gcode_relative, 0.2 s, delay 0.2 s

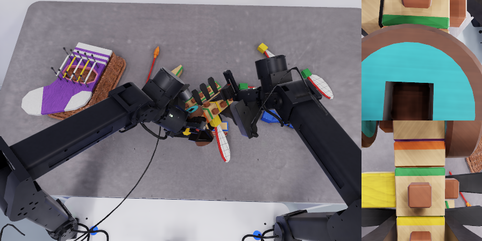R 314 -101 177, 20 70 -69, 60 47 65, 31. L 223 -64 169, -16 -73 -66, -37 -57 73, 51. Camera -12 -14 824, 39 1 -92, 3 -100 0

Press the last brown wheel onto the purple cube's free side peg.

T1 G91 G1 X-0.3 Y0.1 Z-0.2 A0.1 B0.2 C-0.2 S15.5
T2 G91 G1 X1.2 Y1.4 Z1.7 A0.0 B0.0 C0.0 S36.0
